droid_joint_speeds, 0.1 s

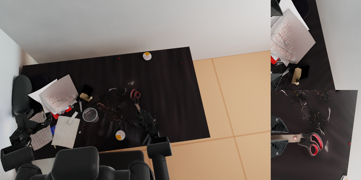R joints 32 -21 -9 -127 -10 37 23, 381 -255 52, 71 34 -61, 42 -91 -1, 17. L joints 23 12 27 -154 -5 72 -47, 373 322 209, 78 -23 -58, -28 -96 0, 108. Camera 117 -212 1386, 30 -1 -95, -3 -100 0

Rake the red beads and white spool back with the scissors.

[-1.01, 0.30, 0.56, 0.22, 0.14, 0.82, -0.46, 1.00, 0.00, 0.00, 0.00, 0.00, 0.00, 0.00, 0.00, 0.00]
